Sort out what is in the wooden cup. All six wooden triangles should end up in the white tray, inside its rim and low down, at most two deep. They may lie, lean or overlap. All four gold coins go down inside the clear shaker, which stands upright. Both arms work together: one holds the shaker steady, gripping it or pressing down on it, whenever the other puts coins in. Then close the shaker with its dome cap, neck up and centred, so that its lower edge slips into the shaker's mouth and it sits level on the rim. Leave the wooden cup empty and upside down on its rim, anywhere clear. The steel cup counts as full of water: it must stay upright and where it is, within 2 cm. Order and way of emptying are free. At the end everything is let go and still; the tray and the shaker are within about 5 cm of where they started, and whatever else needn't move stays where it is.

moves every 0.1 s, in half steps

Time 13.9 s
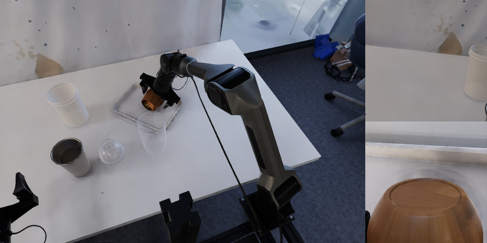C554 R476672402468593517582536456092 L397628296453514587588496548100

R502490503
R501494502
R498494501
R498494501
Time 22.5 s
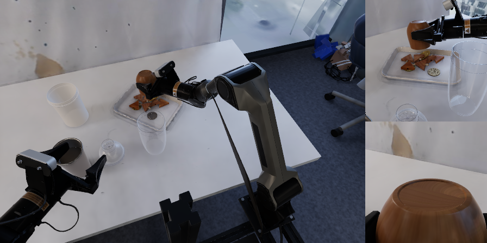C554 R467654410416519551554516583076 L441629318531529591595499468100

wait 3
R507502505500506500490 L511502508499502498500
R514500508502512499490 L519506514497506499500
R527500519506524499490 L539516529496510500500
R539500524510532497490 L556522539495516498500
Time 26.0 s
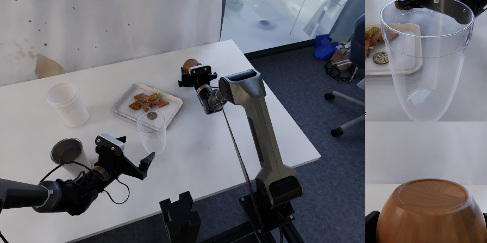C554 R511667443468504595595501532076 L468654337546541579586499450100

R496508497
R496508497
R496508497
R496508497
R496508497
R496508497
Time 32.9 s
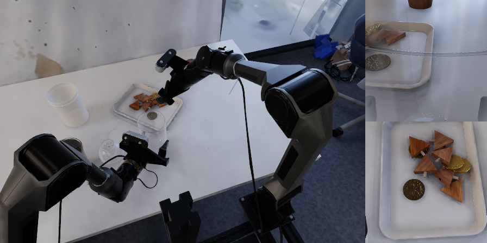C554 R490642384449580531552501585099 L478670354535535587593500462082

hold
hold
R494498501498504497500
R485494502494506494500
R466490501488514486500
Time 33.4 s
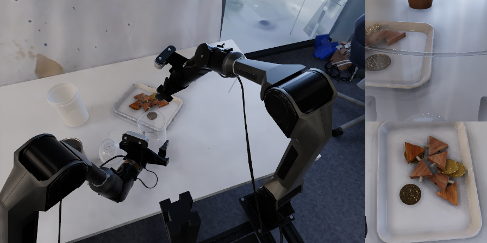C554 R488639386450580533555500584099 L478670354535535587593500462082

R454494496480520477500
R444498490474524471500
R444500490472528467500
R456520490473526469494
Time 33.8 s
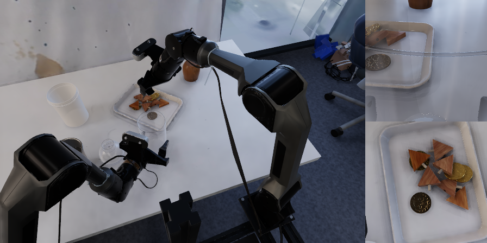C554 R479636387462588530563501578099 L478670354535535587593500462082

R467538491475522473494
R486570492480514477485
R496590493485508481488
R503576494492504486494
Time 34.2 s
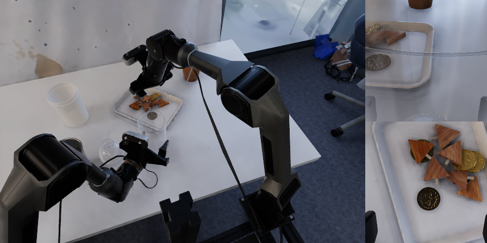C554 R474644386475594523570501571083 L478670354535535587593500462082

R504578495493502488487
R503580496494500490487
R502576495495500491493
R503572494495500491488
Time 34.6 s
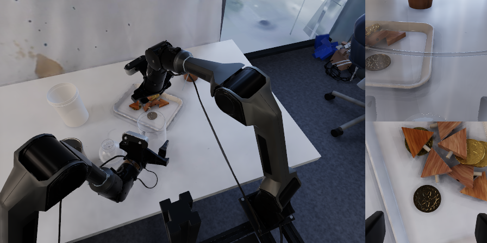C554 R474654386479596520570501571068 L478670354535535587593500462082

R502564492495500491489
R503556494496498493494
R502550492496498493500
R504544491496498493500
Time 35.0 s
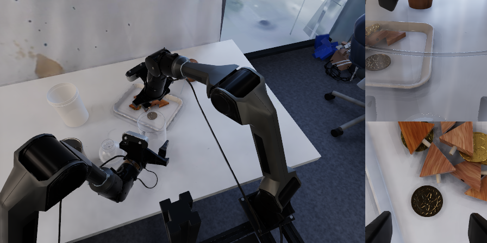C554 R474661387480596519571501571059 L478670354535535587593500462082

R504538491496500493500
R504534491497500495500
R504536491497498495500
R504536491497498495500
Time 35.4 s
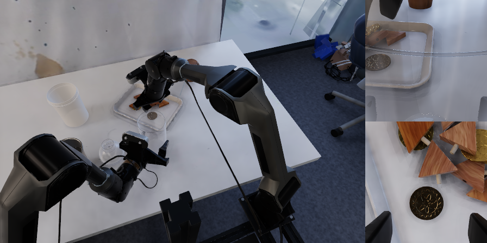C554 R474663387480596519571501571059 L478670354535535587593500462082

R504534491496498493500
R504528491496498493500
R503522489497498495500
R504516491
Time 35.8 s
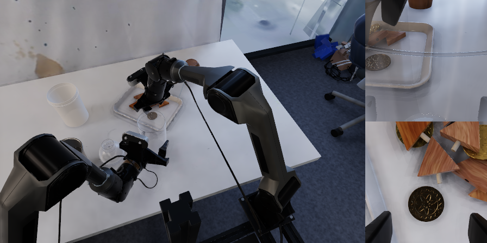C554 R474666387481597518571501571059 L478670354535535587593500462082

R502514492
R504514491
R504514491
R502514492
R503512494
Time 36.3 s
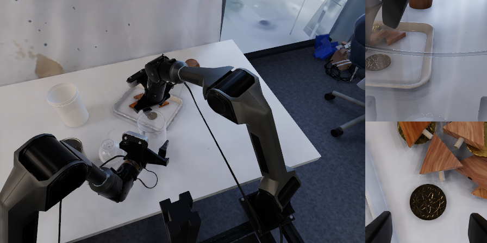C554 R474666386482597517570501571059 L478670354535535587593500462082

R503508496
hold
hold
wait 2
R495510503
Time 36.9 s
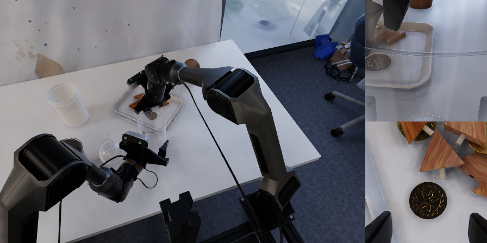C554 R474667385483597517570500571059 L478670354535535587593500462082

R492520507499502498500
R491532508
R489532509499500498500
R487518510
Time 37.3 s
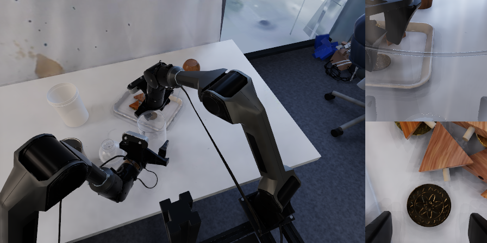C554 R474673385485598515570499572059 L478670354535535587593500462082

R489512509
R489510509
R491510509
R492510507
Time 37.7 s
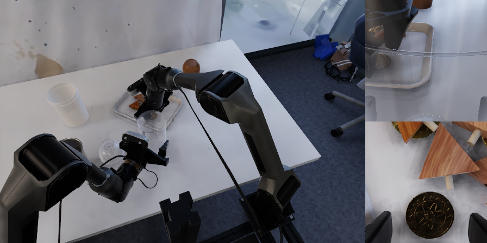C554 R473677386485598515570499572059 L478670354535535587593500462082

R496512505
R497514504
R498516501
R498514501
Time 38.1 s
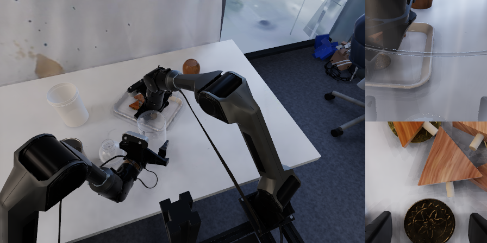C554 R473678387484597516570499572059 L478670354535535587593500462082

R500510500
R502510499
R502510499497502499469
R501510497497502499469
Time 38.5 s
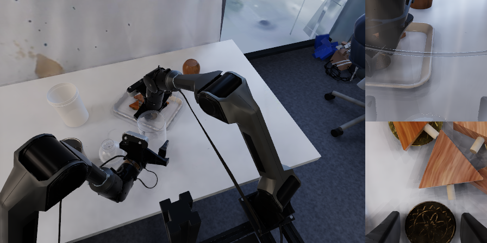C554 R472678387483597517570499572042 L478670354535535587593500462082

R503510498497502499483
R504508500499502498492
R504508500499502498492
R503508498499502498492
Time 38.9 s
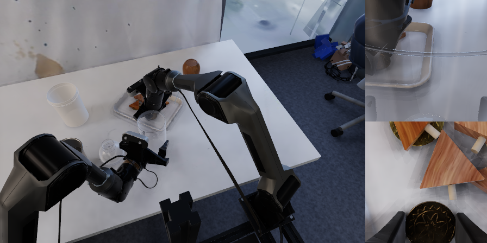C554 R472678387483597517570500571038 L478670354535535587593500462082

R503508498
R503508498
R503506498
R503506498
R503506498
R503506498
R503506498
R503506498
R503496498
R503486498
R502456499500498500490
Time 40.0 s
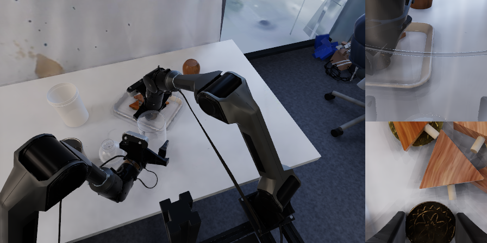C554 R472678387483597517570500571038 L478670354535535587593500462082

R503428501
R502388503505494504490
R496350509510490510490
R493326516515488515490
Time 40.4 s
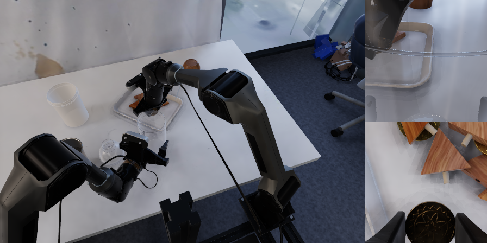C554 R474670386485598515569499572038 L478670354535535587593500462082

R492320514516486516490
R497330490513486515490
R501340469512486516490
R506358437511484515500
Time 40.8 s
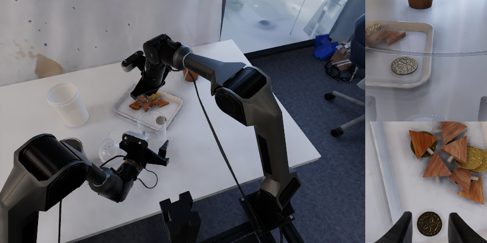C554 R474645386477595521564498577027 L478670354535535587593500462082

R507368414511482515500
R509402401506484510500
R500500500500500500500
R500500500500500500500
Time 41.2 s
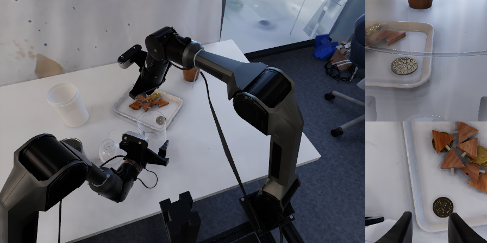C554 R474637377474594522560498580027 L478670354535535587593500462082

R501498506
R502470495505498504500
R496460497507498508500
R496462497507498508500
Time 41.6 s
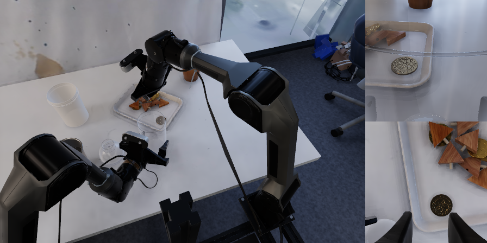C554 R475640378476595520560498580027 L478670354535535587593500462082

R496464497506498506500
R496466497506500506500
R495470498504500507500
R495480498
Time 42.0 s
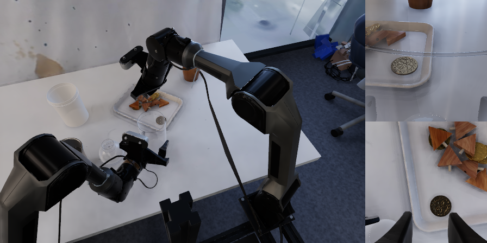C554 R475637378474594522560498580027 L478670354535535587593500462082

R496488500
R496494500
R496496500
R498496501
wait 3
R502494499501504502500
